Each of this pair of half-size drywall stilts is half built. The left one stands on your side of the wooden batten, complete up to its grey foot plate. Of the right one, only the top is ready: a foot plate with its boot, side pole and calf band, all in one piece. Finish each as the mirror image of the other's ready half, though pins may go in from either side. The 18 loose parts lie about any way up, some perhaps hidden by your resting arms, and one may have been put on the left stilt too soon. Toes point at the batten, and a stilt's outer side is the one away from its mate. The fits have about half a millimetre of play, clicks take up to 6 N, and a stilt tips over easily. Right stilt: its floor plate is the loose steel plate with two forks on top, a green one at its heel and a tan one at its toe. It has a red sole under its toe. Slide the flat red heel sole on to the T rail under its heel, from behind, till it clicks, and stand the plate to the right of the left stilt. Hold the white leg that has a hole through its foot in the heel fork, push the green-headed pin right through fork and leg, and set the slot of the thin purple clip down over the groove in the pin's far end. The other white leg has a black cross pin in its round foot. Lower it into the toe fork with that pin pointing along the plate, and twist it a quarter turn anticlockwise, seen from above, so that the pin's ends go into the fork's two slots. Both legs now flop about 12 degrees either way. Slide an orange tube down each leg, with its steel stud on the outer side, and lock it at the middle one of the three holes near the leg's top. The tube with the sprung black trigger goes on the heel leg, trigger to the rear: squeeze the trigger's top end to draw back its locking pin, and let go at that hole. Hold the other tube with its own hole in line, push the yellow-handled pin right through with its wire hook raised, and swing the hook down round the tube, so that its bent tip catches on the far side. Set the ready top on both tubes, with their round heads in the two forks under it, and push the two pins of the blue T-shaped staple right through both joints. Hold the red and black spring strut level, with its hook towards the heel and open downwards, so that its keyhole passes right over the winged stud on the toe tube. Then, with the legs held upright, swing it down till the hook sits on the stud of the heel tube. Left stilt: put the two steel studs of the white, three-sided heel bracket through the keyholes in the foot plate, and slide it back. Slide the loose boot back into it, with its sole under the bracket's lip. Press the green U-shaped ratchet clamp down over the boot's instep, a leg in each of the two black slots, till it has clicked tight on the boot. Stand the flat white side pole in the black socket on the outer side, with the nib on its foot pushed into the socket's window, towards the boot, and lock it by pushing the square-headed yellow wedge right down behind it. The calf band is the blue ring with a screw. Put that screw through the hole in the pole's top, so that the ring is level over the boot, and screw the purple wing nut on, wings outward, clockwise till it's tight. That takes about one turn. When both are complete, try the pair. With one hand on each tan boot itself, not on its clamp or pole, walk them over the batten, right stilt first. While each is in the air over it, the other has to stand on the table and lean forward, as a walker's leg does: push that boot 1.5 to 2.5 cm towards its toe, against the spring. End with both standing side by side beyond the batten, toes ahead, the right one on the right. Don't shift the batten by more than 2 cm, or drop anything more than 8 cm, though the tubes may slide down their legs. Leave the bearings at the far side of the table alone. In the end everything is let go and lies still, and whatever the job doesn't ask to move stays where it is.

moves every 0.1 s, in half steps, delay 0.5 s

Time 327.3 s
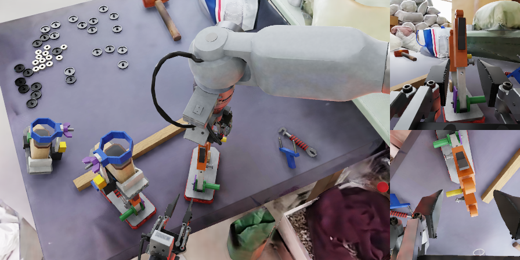C557 R506697376494599514410489542058e592600336 L495723348536484592593501464033e426695210

R509478513483528518500e529502491
R508482510483528518500e530502489
R510488511483530516500
R508494508483530518500
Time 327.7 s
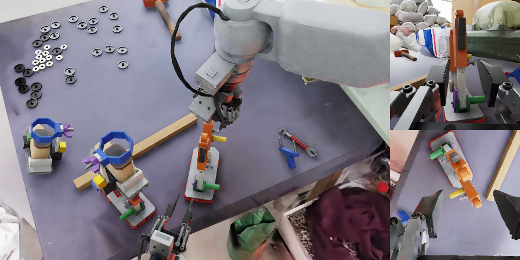C557 R508690378483599504422484560058e599600335 L495723348536484592593501464033e426695210

R505500505483528518500
R507504504483528518500
R504510499483528518500
R505516497483528518500
